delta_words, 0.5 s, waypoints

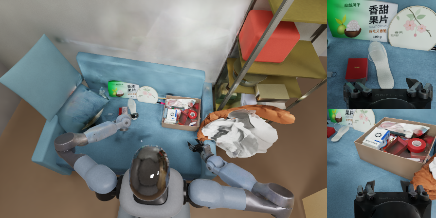R 231 1262 484, -31 62 72, 92 0 40, 60. L -237 1288 720, 1 78 63, 100 -2 1, 88. Camera 1425, 2 86 51, 100 -2 0

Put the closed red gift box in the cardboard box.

R right 0 tipaway 0 open 1 L left 95 down 60 away 38 tipnear 1 ccw 2 open 1
